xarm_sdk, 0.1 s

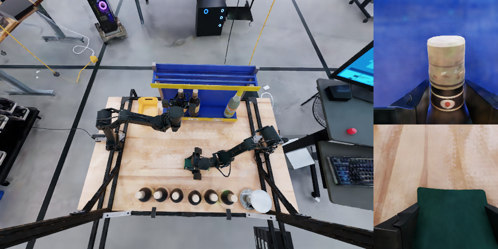R -105 6 15, 4 81 -59, 100 -3 2, 51. L 234 48 249, 99 -13 -4, -13 -99 -4, 29. Camera -252 7 929, 41 1 -91, 2 -100 0
right.set_servo_cartesian([-104.5, 5.8, 15.2, 177.9, -53.8, 90.1])
right.set_gripper_position(547)
left.set_servo_cartesian([233.9, 47.9, 249.2, -141.5, -86.8, -45.9])
left.set_gripper_position(307)

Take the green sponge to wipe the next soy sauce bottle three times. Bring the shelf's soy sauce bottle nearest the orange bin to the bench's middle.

right.set_servo_cartesian([-103.9, 6.0, 15.4, 178.0, -53.8, 89.7])
right.set_gripper_position(112)
left.set_servo_cartesian([233.9, 48.2, 251.9, -143.5, -86.9, -43.8])
left.set_gripper_position(0)
